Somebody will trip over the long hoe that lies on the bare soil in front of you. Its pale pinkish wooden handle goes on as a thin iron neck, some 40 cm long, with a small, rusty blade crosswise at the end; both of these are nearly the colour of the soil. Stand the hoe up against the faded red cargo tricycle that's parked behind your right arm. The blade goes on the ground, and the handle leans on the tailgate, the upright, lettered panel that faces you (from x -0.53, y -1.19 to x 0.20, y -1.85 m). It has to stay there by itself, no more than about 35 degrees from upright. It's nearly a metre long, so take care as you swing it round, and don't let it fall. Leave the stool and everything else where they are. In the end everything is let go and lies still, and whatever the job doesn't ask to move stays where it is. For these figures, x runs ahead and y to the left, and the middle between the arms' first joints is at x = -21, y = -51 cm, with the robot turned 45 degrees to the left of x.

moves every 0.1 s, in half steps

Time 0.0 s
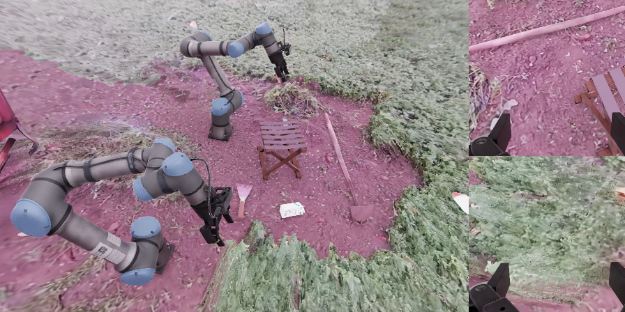C541 R501718402546587485471499404087 L578717662548587488473501404087

L512510492499492502500
L523520487497486503500
L551540468494470508500
L568554457493460511500
L594570437490444515500
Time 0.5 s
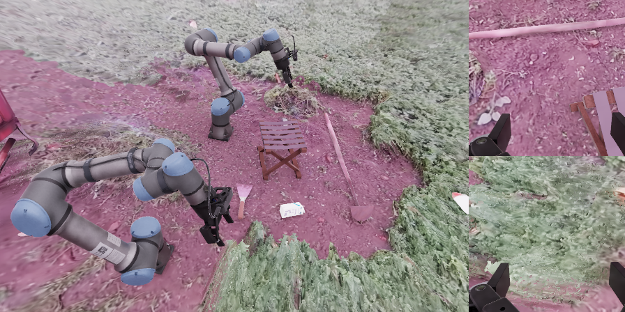C541 R501718402546587485471499404087 L587725656545589494493497400087

L604574429486438517500
L615580422484432517500
L615580422486432517500
L615580422486432517500
L614578420486432517500
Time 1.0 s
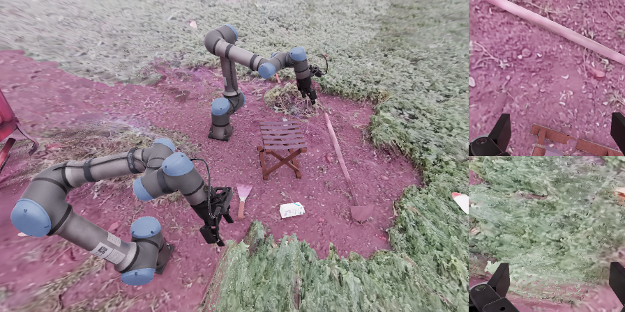C541 R501718402546587485471499404087 L610741641534594504540489409087

L614582420486432517500
L615582422487432519500
L613584425487432519500
L613586425485432519500
L612590427484432517500
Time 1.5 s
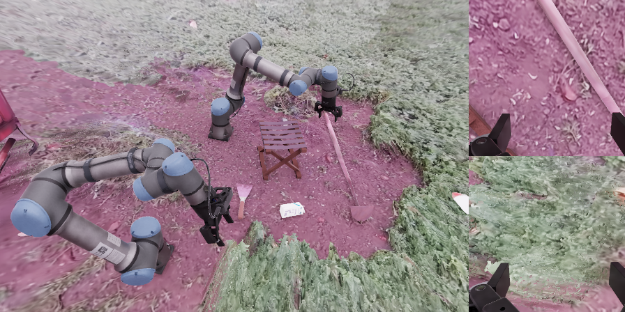C541 R501718402546587485471499404087 L636760623517598507582490444087

L610594430484432517500
L608600436487432519500
L606606441487432519500
L588604459489450514500
L570600475494468508500
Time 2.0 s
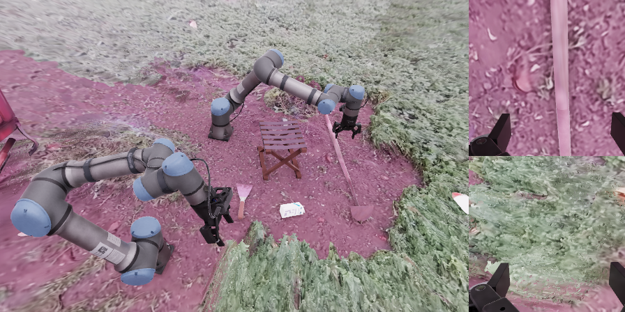C541 R501718402546587485471499404087 L661785608501600501600499495087

L541578496497488503500
L523558506
L505528509
L502516506
L501504502
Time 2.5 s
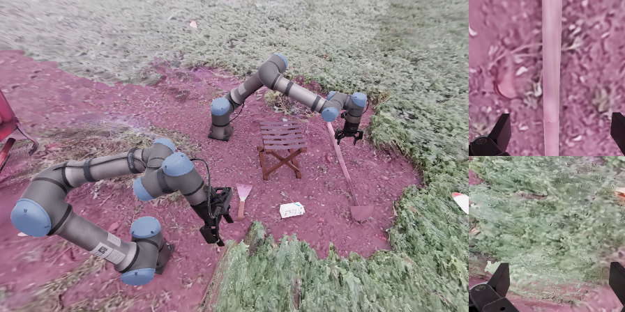C541 R501718402546587485471499404087 L665794609500600500600500499087

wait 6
L500508515
L498516528
L497536553500502500500
L497544566
L497560574
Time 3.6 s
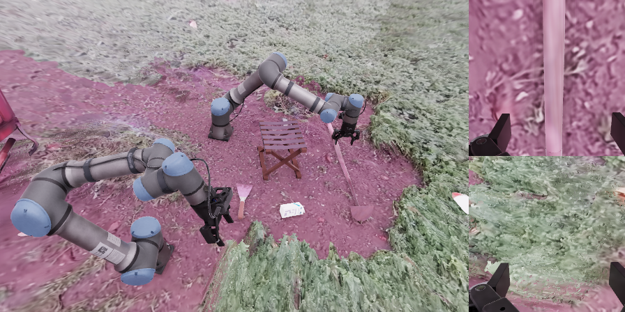C541 R501718402546587485471499404087 L664802618500600500600500498087

L498566571
L499574559
L498578549
L498564530
L499548519
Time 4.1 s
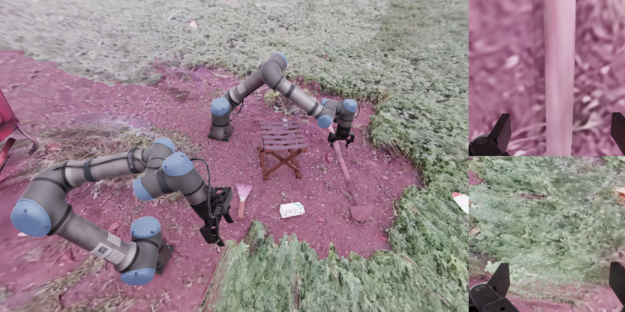C541 R501718402546587485471499404087 L664817630500600500600500498087

L500532506
L499528502
L498516501
L500508500
hold
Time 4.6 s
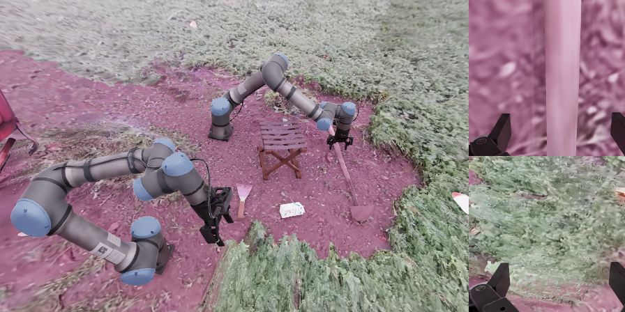C541 R501718402546587485471499404087 L664822630500600500600500498087

hold
hold
hold
L500498500500502500460
L500498500500502500460
L500498500500500500460
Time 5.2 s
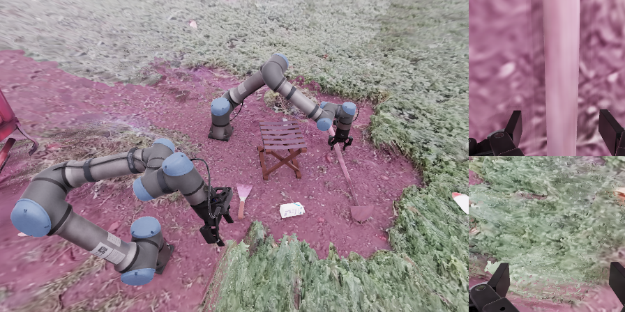C541 R501718402546587485471499404087 L664822630500600500600500497063

L500498500500500500460
L500498500500500500460
L500498500500500500460
L500498500500500500470
L500498500500500500473
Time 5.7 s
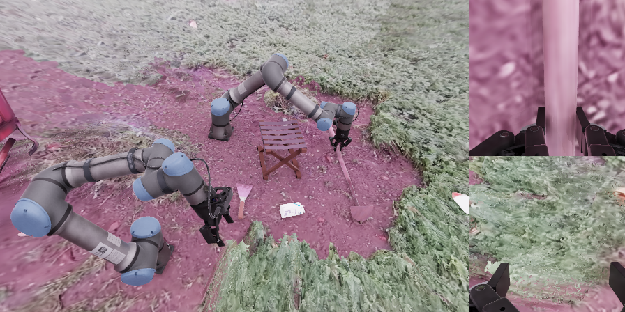C541 R501718402546587485471499404087 L664822630500600500600500497027

L500498500500500500473
L500498500500500500473
L500484500
L500470500
L496436501
L492412502
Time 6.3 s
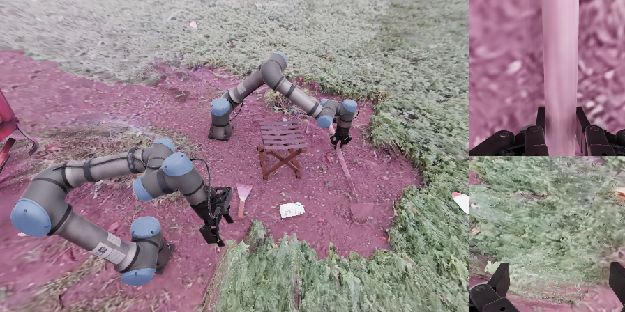C541 R501718402546587485471499404087 L663818631499600500600501497027

L482398503
L478400504
L480422502
L485442500
L495472497
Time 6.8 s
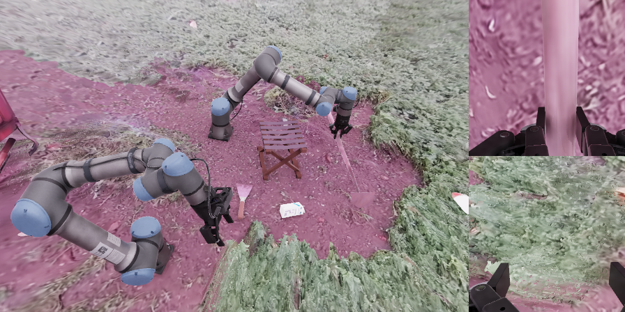C541 R501718402546587485471499404087 L659798632499600500600501497027

L499486498
L501498498
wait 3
L497490488501504498490
L492480479500506494490
L482458461500512487490
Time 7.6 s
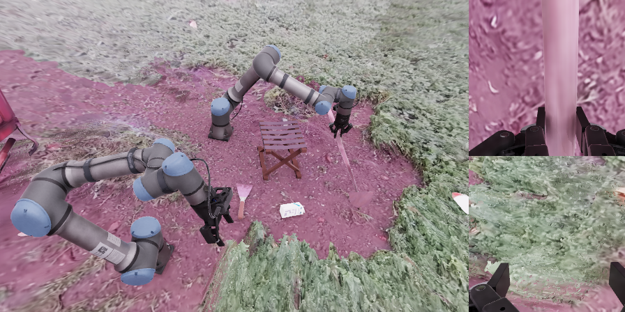C541 R501718402546587485471499404087 L658795629502600500600498495027

L474444449499514484490
L462422428499522475490
L456410415500526471490
L445398400498530465490
L441392394497532463490
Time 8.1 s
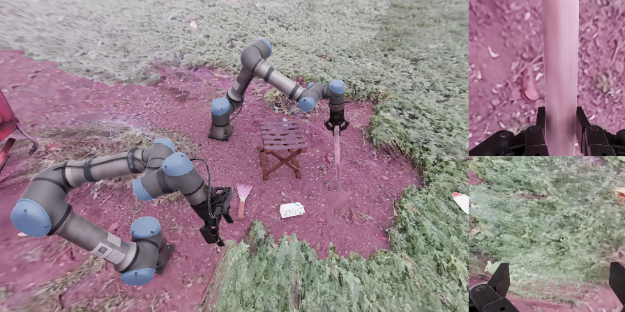C541 R501718402546587485471499404087 L649776611523597497595477477027

L434392392493532462490
L434392392492534461490
L430396391490532461490
L428396392489532462490
L424396393487532462490
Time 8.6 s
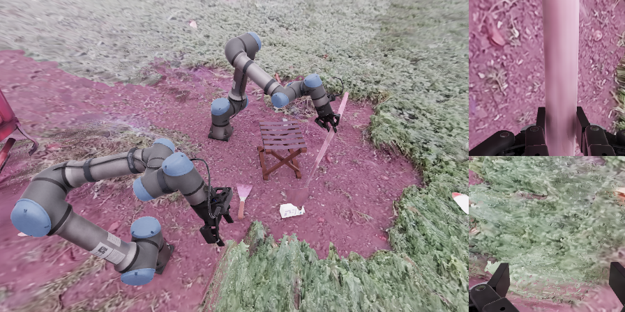C541 R501718402546587485471499404087 L633752587548586481575449458027

L422396394485532463490
L416398394485532463490
L413400397483530463490
L409404398483530465490
L407404398481530466490
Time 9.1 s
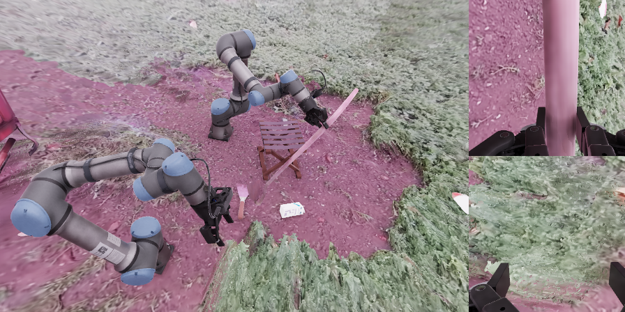C541 R501718402546587485471499404087 L613729563562566457545425451027

L403406399480532466490
L399408401480532466490
L394412402480530468490
L392414403481530470490
L388420406479530471490
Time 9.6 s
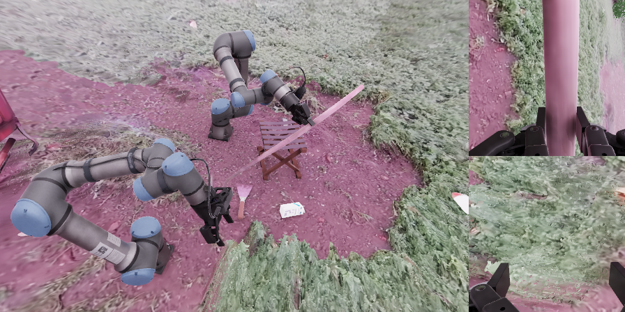C541 R501718402546587485471499404087 L590709540562541433513411457027

L387420406479530471490
L379426411477528471490
L378430411479528473490
L372432415479528473490
L370434415482528474490
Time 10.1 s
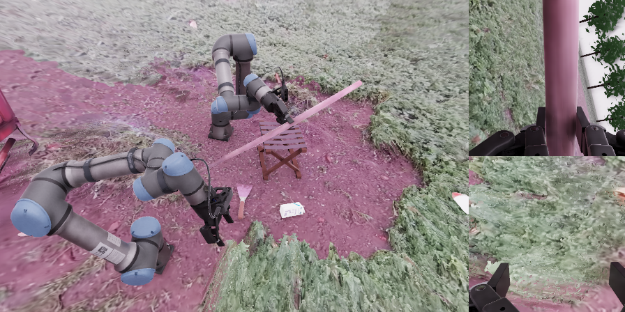C541 R501718402546587485471499404087 L562693520551516415484405473027

L364436422480528475490
L363440424480526475490
L357444428482526474490
L356444430482526474490
L354446437484524474490
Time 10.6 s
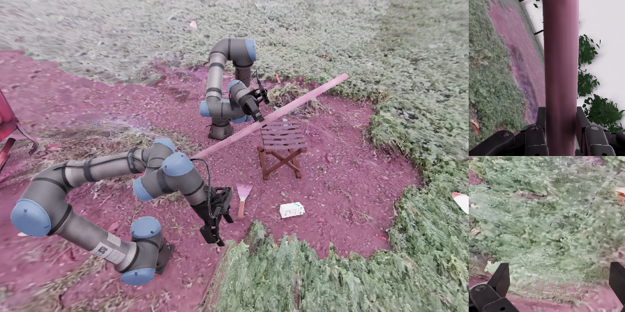C541 R501718402546587485471499404087 L533680505535496406463407490027

L351448440484524474490
L348450445484522474490
L347452448484522474490
L345452455486522473490
L344452459488520472490
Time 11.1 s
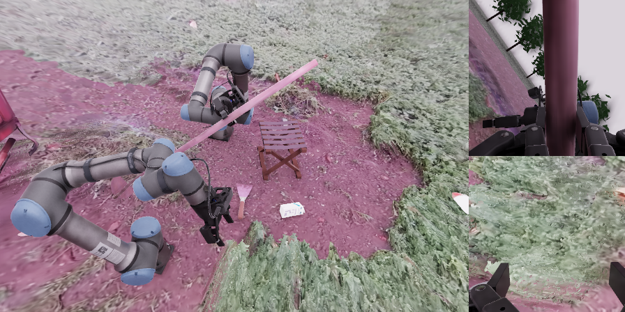C541 R501718402546587485471499404087 L496668492513478403443419512027

L344450465488520472490
L342450466487520470490
L341450472489518470490
L338452475489518470490
L338454482491516469490
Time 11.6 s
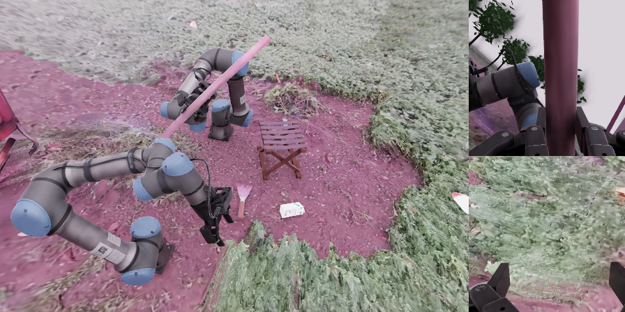C541 R501718402546587485471499404087 L460656486492468406429435528027

L339456483490518467490
L336458488490516467490
L336460490490516467490
L334464495492514465490
L335466499492514465490
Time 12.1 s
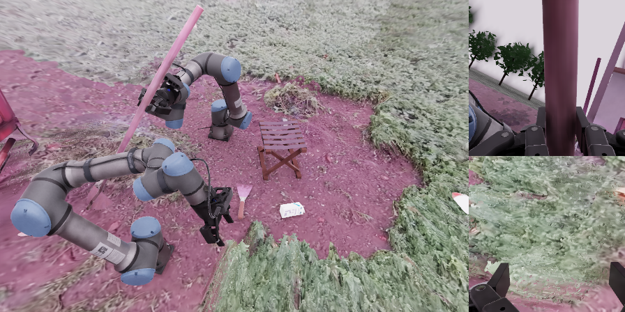C541 R501718402546587485471499404087 L427648484474466410420455540027

L332474504493514462490
L333478506494516464490
L331490509495516462490
L331496509495514464490
L333510512497514461490
